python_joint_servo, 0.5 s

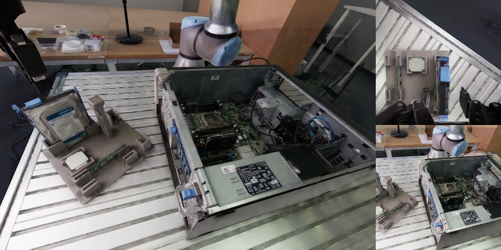R joints 22 -80 99 -110 -90 -191, 451 329 207, 0 -1 -100, 56 -83 1, 49. Camera 267 688 414, -28 -64 -72, -95 29 12
arm.servo_j([0.390, -1.388, 1.733, -1.912, -1.575, -3.339])
arm.gripper.move(0.049)

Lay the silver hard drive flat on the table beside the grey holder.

arm.servo_j([0.390, -1.331, 1.828, -2.063, -1.575, -3.338])
